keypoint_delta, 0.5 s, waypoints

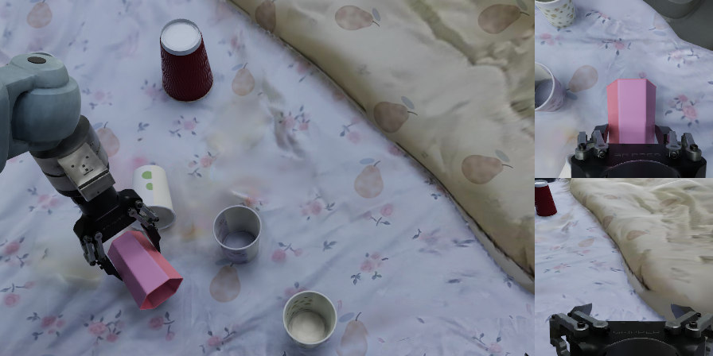R 366 799 176, -21 56 80, 96 -4 27, 104. L -181 860 300, 24 92 -30, -78 0 -62, 62. Camera 913, 0 89 45, 100 0 0

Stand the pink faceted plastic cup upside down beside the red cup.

L532395519446519642435506605
